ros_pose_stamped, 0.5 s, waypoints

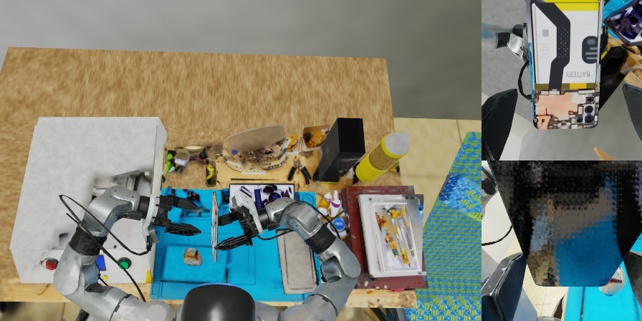R 203 35 172, -32 94 -13, 76 17 -62, 73. L 232 83 220, -10 -91 -39, 77 18 -61, 82. Camera 78 -22 1034, 34 1 -94, 3 -100 0
right_pose: {position: {x: 0.2027, y: 0.0346, z: 0.1724}, orientation: {x: -0.617, y: -0.432, z: -0.182, w: 0.633}}
right_gripper: {position: 0.0726}
left_pose: {position: {x: 0.2323, y: 0.0827, z: 0.2198}, orientation: {x: 0.383, y: 0.741, z: -0.515, w: 0.199}}
left_gripper: {position: 0.0815}

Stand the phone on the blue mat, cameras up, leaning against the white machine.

right_pose: {position: {x: 0.2025, y: 0.0348, z: 0.1718}, orientation: {x: -0.616, y: -0.432, z: -0.182, w: 0.633}}
right_gripper: {position: 0.0314}
left_pose: {position: {x: 0.3052, y: 0.0922, z: 0.2337}, orientation: {x: 0.273, y: 0.763, z: -0.520, w: 0.270}}
left_gripper: {position: 0.0822}
